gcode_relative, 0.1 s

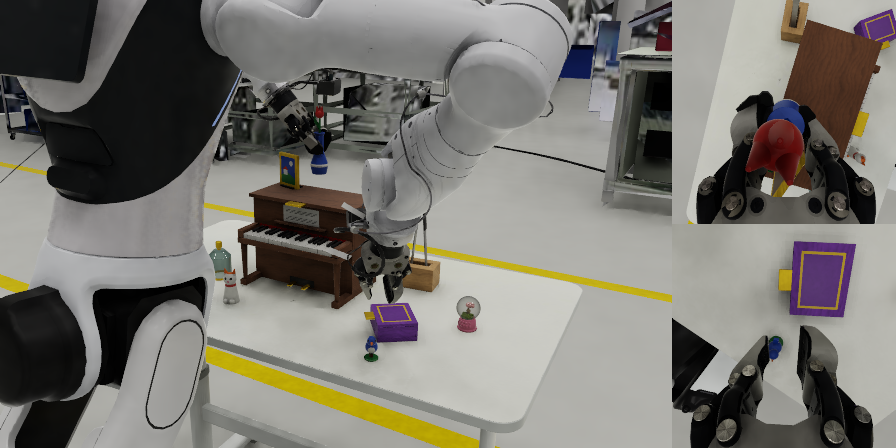R 247 -260 109, 31 28 -91, 65 -76 -1, 28. L 499 22 290, 20 -61 -77, -95 -31 0, 22. Camera -658 -730 565, 81 50 -31, 52 -85 0

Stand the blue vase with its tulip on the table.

T1 G91 G1 X6.1 Y4.2 Z5.8 A0.0 B0.4 C0.9 S27.1
T2 G91 G1 X5.7 Y5.2 Z-1.1 A0.1 B0.1 C0.9 S8.0
